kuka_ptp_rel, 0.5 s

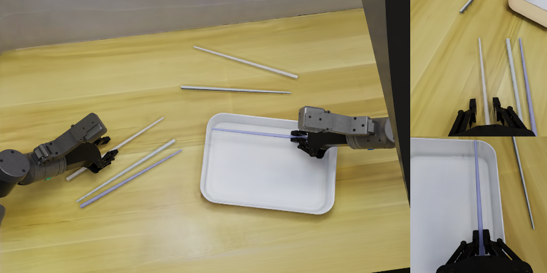R joints 8 56 -29 -88 11 5 53, 388 -233 63, 23 62 -75, 97 -23 11, 7. L joints -17 46 39 -88 -18 24 -43, 425 162 30, 29 -61 -74, -90 -44 1, 27. Camera 150 -11 1100, 25 -3 -97, -13 -99 0

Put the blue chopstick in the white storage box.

R: PTP_REL {A1 -0.32, A2 -2.43, A3 -1.17, A4 3.44, A5 -1.59, A6 -2.65, A7 -1.88}
R: GRIP(0.0)
L: PTP_REL {A1 0.10, A2 -0.82, A3 0.51, A4 1.66, A5 0.54, A6 -1.34, A7 0.22}
L: GRIP(26.4)
